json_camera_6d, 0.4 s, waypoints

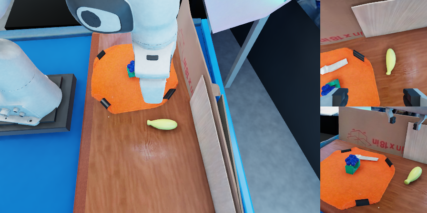R -11 -76 532, 1 45 89, -4 89 -45, 64. Camera 631, 1 -46 -89
{"arm": {"position": [-0.011, -0.076, 0.532], "rotation": [0.999, 0.029, -0.021, -0.036, 0.892, -0.451], "gripper": 0.064}}

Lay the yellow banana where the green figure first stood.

{"arm": {"position": [-0.020, -0.077, 0.533], "rotation": [0.998, 0.063, -0.023, -0.067, 0.886, -0.458], "gripper": 0.064}}
